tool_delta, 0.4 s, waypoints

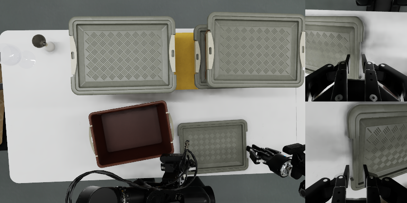R 487 986 -243, -36 90 24, -93 -36 -5, 28. L 196 985 -280, 31 94 12, -95 32 -5, 27. Camera 1033, 8 100 -5, 100 -8 0

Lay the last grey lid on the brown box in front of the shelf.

R500499526500500500499 L497501527499500501499
